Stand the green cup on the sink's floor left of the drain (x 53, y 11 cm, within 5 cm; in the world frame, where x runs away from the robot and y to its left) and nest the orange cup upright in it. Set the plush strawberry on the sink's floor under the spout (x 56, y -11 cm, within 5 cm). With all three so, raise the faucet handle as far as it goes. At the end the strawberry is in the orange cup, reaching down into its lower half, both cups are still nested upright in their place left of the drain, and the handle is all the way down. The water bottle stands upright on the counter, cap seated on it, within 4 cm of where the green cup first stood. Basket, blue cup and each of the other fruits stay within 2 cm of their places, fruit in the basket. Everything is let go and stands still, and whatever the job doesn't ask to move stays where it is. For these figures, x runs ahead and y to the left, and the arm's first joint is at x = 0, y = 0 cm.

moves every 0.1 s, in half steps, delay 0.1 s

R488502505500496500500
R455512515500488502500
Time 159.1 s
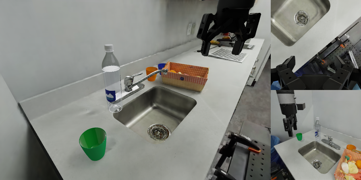C530 R560531346500600498600500509085

R402526528500474504500
R340550535500458506500
R272578529500444508500
R305568518500452508500
R262594496498444508500
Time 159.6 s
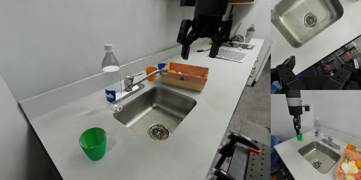C530 R539537351498600498596503527085

R232622462497438510500
R280604461498448508500
R254630427496442508500
R320600435498458506500
R301622406496452506500
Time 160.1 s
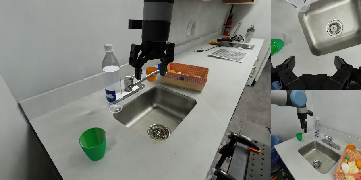C530 R505552346494600495585507553085

R301636382496452506500
R342612398498460506500
R354612393498462506500
R391590409498470504500
R424564433498480502500
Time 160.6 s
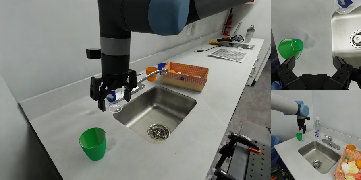C530 R480569332492599493571510569085

R453542455498488500500
R475524475498494500500
R489514485
R494508492
R498504494
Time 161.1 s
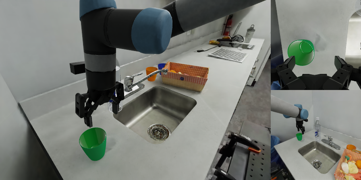C530 R474574327492599492568511573085

R498504496
hold
hold
hold
hold
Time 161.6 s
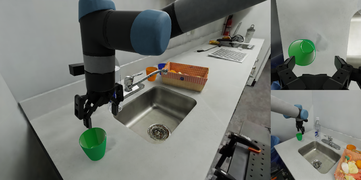C530 R474575326493599491568511573085

hold
R500508500500500500460
R500516498500500500460
R500526498500500500460
R500534496
R500538494500500500460
